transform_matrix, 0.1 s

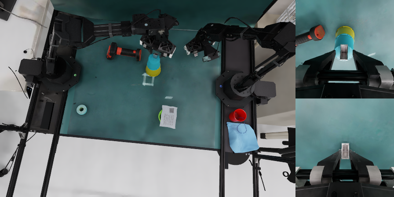R 192 -249 30, -1 -2 -100, -46 89 -1, 18. L 91 -29 163, -1 1 -100, -35 -94 -1, 40. Camera -312 -18 949, 23 1 -97, 9 -100 1
right matrix: -0.888 -0.460 -0.009 0.192 -0.460 0.888 -0.019 -0.249 0.016 -0.013 -1.000 0.030; gripper: 0.018
left matrix: 0.936 -0.351 -0.009 0.091 -0.351 -0.936 0.009 -0.029 -0.012 -0.006 -1.000 0.163; gripper: 0.040

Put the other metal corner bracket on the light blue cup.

right matrix: -0.903 -0.430 0.005 0.184 -0.430 0.903 -0.005 -0.236 -0.003 -0.006 -1.000 0.082; gripper: 0.000
left matrix: 0.936 -0.352 -0.010 0.091 -0.352 -0.936 0.008 -0.029 -0.012 -0.004 -1.000 0.187; gripper: 0.042
